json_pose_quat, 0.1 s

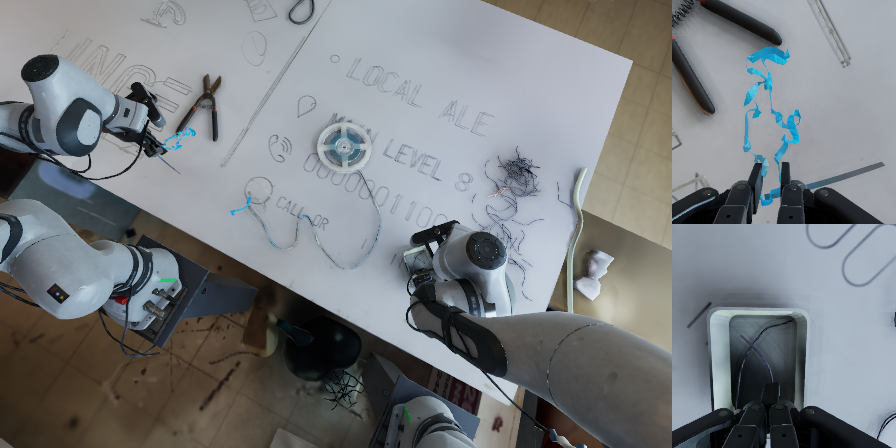R 360 -268 48, 0 -1 -100, 72 -70 0, 3. L 316 573 99, 8 -6 -100, -48 -88 1, 19. Camera 169 -73 943, 21 11 -97, 46 -89 0
{"right": {"position": [0.360, -0.268, 0.048], "rotation": [0.004, 0.921, 0.390, -0.004], "gripper": 0.003}, "left": {"position": [0.316, 0.573, 0.099], "rotation": [0.017, 0.968, -0.246, 0.047], "gripper": 0.019}}

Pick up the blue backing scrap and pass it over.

{"right": {"position": [0.362, -0.267, 0.029], "rotation": [0.004, 0.921, 0.389, -0.001], "gripper": 0.000}, "left": {"position": [0.325, 0.541, 0.101], "rotation": [0.014, 0.967, -0.250, 0.046], "gripper": 0.000}}
